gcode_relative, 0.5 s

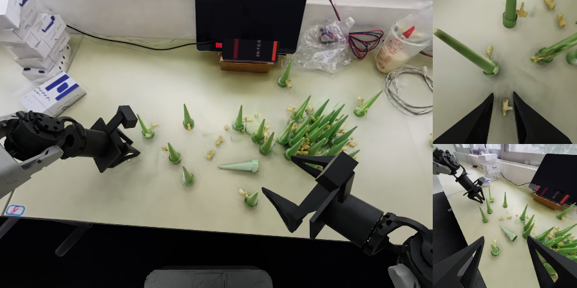R 375 -149 154, 65 63 -42, 69 -72 0, 79. L 493 178 20, 28 -41 -87, -83 -55 -1, 35. Camera 263 -30 530, 43 -1 -91, -1 -100 0

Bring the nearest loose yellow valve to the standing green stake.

T1 G91 G1 X0.0 Y0.0 Z0.0 A0.0 B0.0 C0.0 S80.5
T2 G91 G1 X-8.1 Y-0.8 Z-6.4 A0.0 B0.0 C0.0 S36.0
